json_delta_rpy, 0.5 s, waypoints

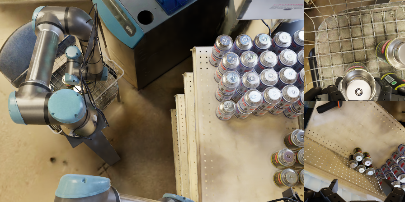R 373 -358 398, 46 4 -89, 0 100 5, 87. L 147 726 -593, 1 0 -100, -100 -5 -1, 66. Camera 57 -122 1312, 16 24 -96, 82 -57 0

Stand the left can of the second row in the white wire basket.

{"left": {"position": {"x": -0.5, "y": -0.9, "z": -7.2}, "rotation": {"roll": -0.1, "pitch": 0.4, "yaw": 0.0}, "grip": 1.00}}
